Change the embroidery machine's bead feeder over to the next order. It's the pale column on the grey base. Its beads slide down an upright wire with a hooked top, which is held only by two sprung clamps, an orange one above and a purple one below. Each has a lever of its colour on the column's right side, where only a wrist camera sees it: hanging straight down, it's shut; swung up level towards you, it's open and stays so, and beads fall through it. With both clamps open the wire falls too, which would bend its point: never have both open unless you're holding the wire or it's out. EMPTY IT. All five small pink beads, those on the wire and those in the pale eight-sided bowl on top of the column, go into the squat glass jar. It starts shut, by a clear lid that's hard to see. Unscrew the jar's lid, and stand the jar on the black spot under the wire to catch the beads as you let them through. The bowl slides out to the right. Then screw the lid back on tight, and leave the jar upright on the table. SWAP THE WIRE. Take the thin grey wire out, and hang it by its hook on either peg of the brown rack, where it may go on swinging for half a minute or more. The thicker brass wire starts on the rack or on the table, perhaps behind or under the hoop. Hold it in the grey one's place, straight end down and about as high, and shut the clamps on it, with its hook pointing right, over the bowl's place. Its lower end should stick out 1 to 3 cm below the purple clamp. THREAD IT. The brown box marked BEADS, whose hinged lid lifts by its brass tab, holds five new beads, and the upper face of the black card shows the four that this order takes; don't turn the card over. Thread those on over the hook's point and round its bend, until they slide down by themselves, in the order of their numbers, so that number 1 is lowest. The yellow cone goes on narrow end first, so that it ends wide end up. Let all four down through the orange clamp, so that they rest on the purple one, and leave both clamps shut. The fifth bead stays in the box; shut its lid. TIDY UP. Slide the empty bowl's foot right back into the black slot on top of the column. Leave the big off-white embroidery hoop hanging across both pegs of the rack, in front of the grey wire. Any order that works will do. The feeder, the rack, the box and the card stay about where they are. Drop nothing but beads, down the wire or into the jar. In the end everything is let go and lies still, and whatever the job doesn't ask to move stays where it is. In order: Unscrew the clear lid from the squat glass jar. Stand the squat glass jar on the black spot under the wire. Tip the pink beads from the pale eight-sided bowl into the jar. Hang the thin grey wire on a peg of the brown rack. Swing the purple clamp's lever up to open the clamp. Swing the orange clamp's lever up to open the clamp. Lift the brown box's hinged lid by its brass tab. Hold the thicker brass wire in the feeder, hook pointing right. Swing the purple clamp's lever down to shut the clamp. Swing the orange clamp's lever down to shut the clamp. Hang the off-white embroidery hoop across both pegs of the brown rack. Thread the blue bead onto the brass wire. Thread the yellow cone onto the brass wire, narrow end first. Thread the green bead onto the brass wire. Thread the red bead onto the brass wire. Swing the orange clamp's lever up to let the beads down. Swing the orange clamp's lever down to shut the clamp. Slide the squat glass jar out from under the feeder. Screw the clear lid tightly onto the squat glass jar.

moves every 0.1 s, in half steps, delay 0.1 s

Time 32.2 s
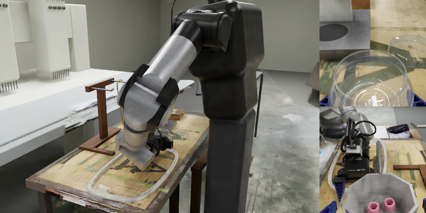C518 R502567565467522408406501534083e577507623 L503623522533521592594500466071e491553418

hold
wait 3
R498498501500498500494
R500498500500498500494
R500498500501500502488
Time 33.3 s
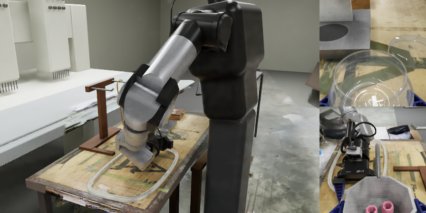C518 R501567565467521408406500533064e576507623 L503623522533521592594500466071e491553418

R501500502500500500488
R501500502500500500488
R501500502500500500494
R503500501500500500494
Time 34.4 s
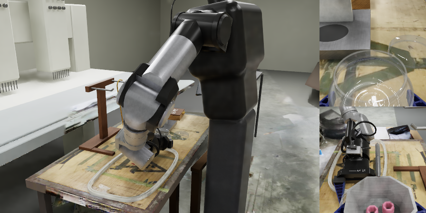C518 R501567565467521408406501533058e576507623 L503622522533521592594500466071e490552418

R505500511 L506472515
R503500512 L509472516
R505500511 L507472516
R503500507 L506478513
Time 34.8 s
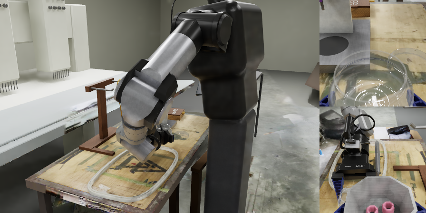C518 R502566567468521408406501533058e577507623 L504617524533521592594500467071e489550416

R504502509 L507482516
R505500511 L508486523
R506500513 L511484526
R506500513 L516484526
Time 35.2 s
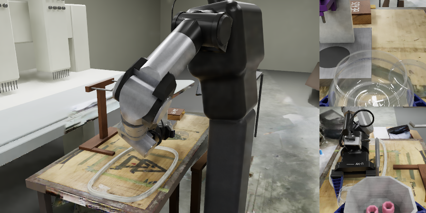C518 R502566568468521408406501533058e577507623 L505614528532521592594500467071e488549416

R506502513 L518484525
R503500512 L516482526
R503500512 L515482524
R503500507 L511488515
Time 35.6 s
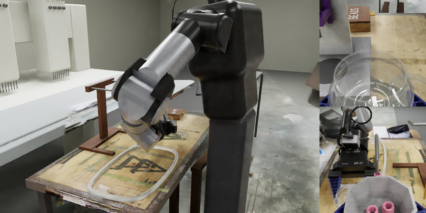C518 R503566570467521408406500533058e577507623 L507611532532521592594500467071e488550418

R504502509 L513490514
R508502512 L513488520
R506502515 L518484525
R506500513 L518484525
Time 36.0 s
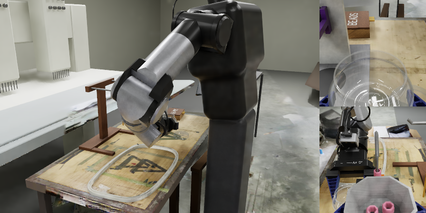C518 R504566572468521408406501533058e577508623 L509609536532521592594500467071e487550419

R506500513 L518484525
R506500515 L518482525
R506502515 L517484523
R504502509 L513488514
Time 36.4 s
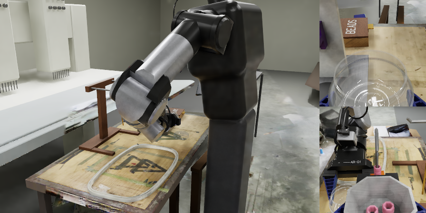C518 R505566575468521408406501533058e578508623 L511606541532521592594500467071e486551421

R505500511 L513488514500500500490
R508500514 L515488519500498500490
R510502517e512506501 L519482524500496500490
R510502517e513508501 L519484524
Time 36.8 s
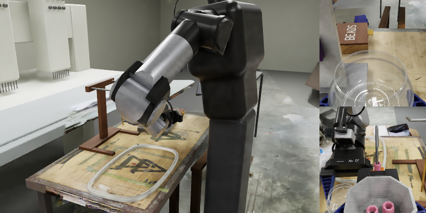C518 R506566577468521408406501533058e578508624 L513604544531522593595500469071e486552422

R507498516 L521484522502498499490
R509498516 L519484522
R510500517 L517484523502496499490
R505500511 L513488514
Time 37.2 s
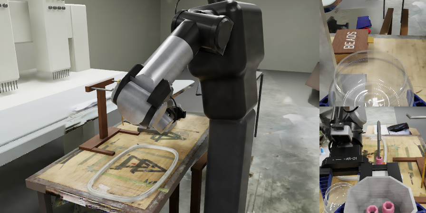C518 R508566580468521408406501533058e580509624 L516602549528522593596500471071e486555424

R511504500500502500500 L510490509
R521508488 L507492510500498500490
R527510486500504500500 L510490513
R524510485 L510490513502498499490
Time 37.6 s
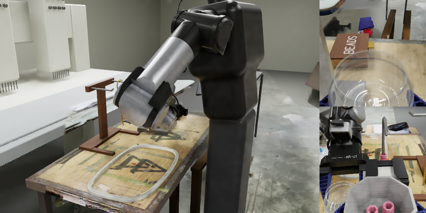C518 R510567579466521408406500534058e582508624 L517600551527522594596500473071e487556425

R524508485 L510490513
R526508484500504500500 L509490511502496499490
R523508488 L509492509
R521508482 L507494506
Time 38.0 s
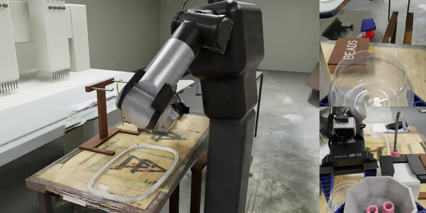C518 R515569577464521409407500537058e587507623 L519599553525521595597500475071e489558426

R514508478497502499500 L503496503
R516508477497504499500 L503496501
R518508477
R517508475500504500500
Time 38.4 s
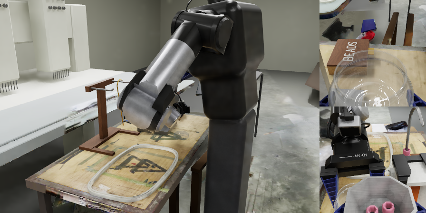C518 R518571572463521410408500538058e590506623 L519598554525521595597500475071e489558426

R515508476
R518508477499504498500
R512506484
R509506481499504498500
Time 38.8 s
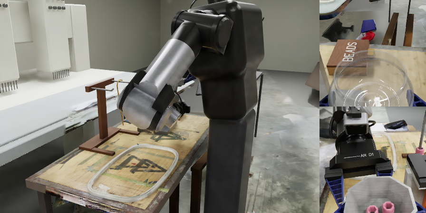C518 R521573568460521411409501541058e593505623 L519598554525521595597500475071e489558426

R507506477
R509506472500504500500
R508506473
R509506472499504498500
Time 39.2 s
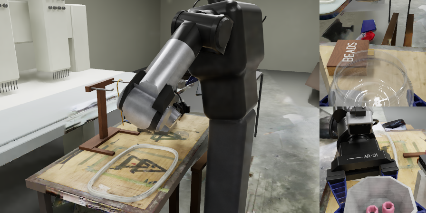C518 R522575563458521412410500543058e595505622 L520598554525520595597500475071e489558426

R509506472499506498500
R509506472
R508504479498502501500
R506504480498504501500
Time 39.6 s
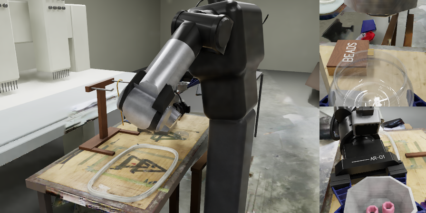C518 R524576558456521413411501546058e597505622 L520598554525520595597500475071e489558426

R507506475500506500500
R508504474500506500500
R509502476499506498500
R508502479
